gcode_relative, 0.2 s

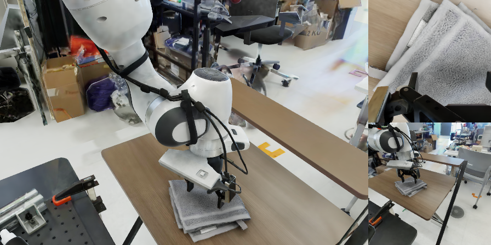R 583 -8 40, -1 -1 -100, -35 94 -1, 88. Camera 258 -421 630, 44 70 -56, 84 -54 0

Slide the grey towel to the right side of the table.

G91 G1 X-0.3 Y0.0 Z-11.8 A0.0 B-0.4 C0.2 S88.0
